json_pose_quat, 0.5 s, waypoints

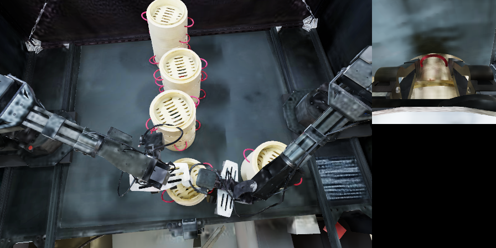R -216 -70 30, 16 48 -87, -95 32 0, 41. L -205 56 102, -1 -10 -99, -9 99 -10, 12. Camera -290 -3 778, 37 -2 -93, -8 -100 -2
{"right": {"position": [-0.216, -0.070, 0.030], "rotation": [0.210, -0.564, 0.784, 0.152], "gripper": 0.041}, "left": {"position": [-0.205, 0.056, 0.102], "rotation": [0.007, 0.046, -0.998, 0.051], "gripper": 0.012}}

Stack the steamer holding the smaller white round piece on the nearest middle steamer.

{"right": {"gripper": 0.000}, "left": {"position": [-0.204, 0.056, 0.092], "rotation": [-0.001, 0.049, -0.998, 0.031], "gripper": 0.000}}
